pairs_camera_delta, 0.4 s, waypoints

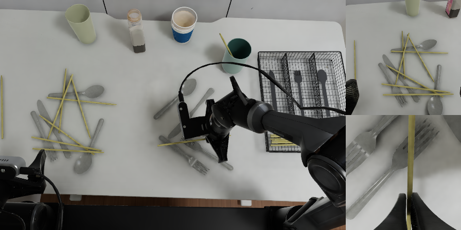R 102 63 819, -7 34 94, -16 -93 33, 4. L -309 79 579, 0 -59 81, 100 5 4, 100. Camera 845, 2 -33 -94

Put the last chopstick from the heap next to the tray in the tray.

R: position x=-2 y=-9 z=-18 rotation rx=+0.4 ry=+0.1 rz=+0.0 grip=-4 | L: position x=+0 y=+0 z=+0
